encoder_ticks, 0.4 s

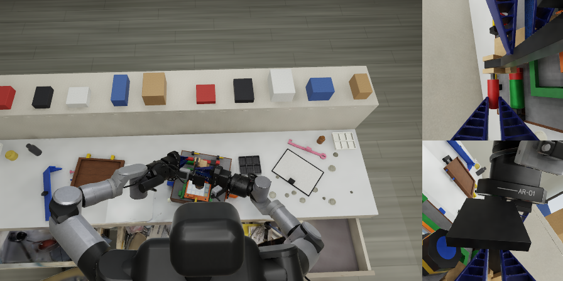R joints -24 -33 37 -77 -142 40 98, 410 12 147, 33 94 -7, 52 -12 84, 16. L joints -65 61 -86 -101 16 13 93, 471 57 133, 49 -63 -60, -68 15 -71, 14. Camera -1 -26 1341, 42 -2 -91, -4 -100 1
1774,1669,2468,1172,436,2499,3162,16,1306,2746,1074,898,2231,2195,3111,14

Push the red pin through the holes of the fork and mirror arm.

1774,1669,2467,1172,436,2498,3162,13,1306,2737,1078,893,2230,2209,3109,10
